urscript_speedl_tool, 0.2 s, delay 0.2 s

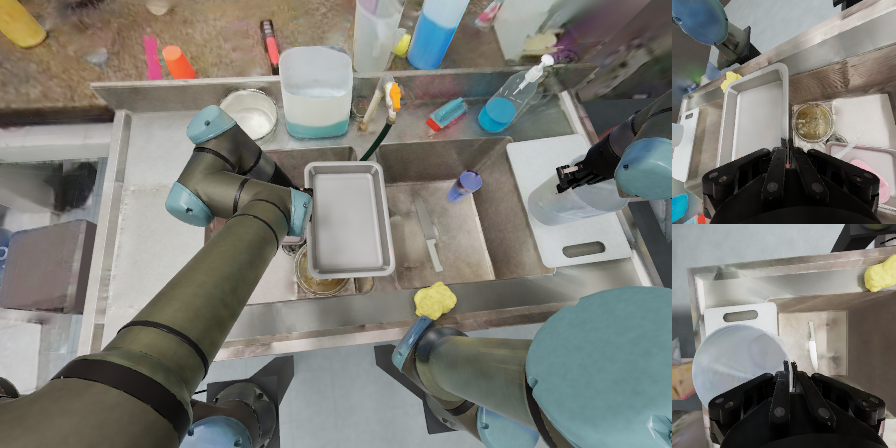R 557 592 297, 8 100 0, -99 8 -5, 6. L -38 687 247, 50 83 -22, -86 50 -6, 4. Camera 1087, 5 95 32, 100 -5 0

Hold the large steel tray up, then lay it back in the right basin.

speedl(in_tool([0.000, 0.000, 0.000, 0.00, 0.00, 0.00]), a=5) # right
rq_move(255) # right
speedl(in_tool([-0.001, 0.004, -0.003, 0.00, -0.01, 0.00]), a=5) # left
rq_move(255) # left
